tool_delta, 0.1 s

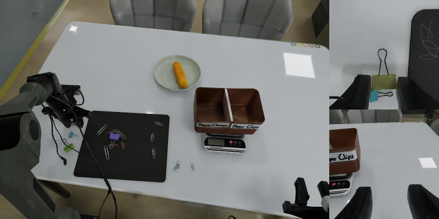R 352 556 128, 16 32 93, 99 -3 -16, 36. L -317 698 375, 3 100 -2, 99 -3 -15, 25. Camera 733, 0 85 53, 100 0 0

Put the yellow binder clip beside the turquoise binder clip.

R500500500500500500501 L505498512501503502492
